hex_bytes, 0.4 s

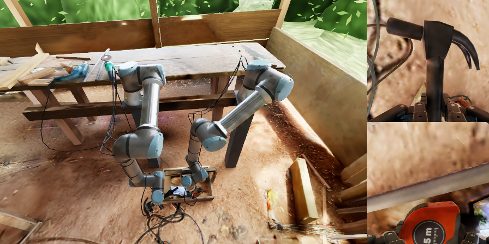R 52 1347 566, 24 95 17, -94 19 30, 76. L -241 1262 463, -16 95 28, -54 -32 77, 25. Camera 1397, -3 69 72, 100 4 0

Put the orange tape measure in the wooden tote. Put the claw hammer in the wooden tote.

802801800800800800002800800800800800800FFF
